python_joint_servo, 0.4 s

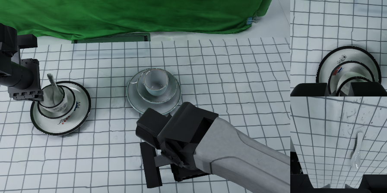R joints 52 101 82 -83 14 -45, 208 -149 134, 7 -31 -95, 99 15 2, 30. L joints 3 105 85 -48 1 -2, 388 313 95, 37 0 -93, 8 -100 3, 6. Camera 93 19 676, 45 -1 -89, -2 -100 0
right.servo_j([0.904, 1.766, 1.433, -1.448, 0.247, -0.793])
right.gripper.move(0.030)
left.servo_j([0.056, 1.836, 1.483, -0.843, 0.020, -0.036])
left.gripper.move(0.006)

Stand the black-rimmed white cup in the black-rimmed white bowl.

right.gripper.move(0.031)
left.servo_j([0.056, 1.845, 1.469, -0.815, 0.021, -0.036])
left.gripper.move(0.000)
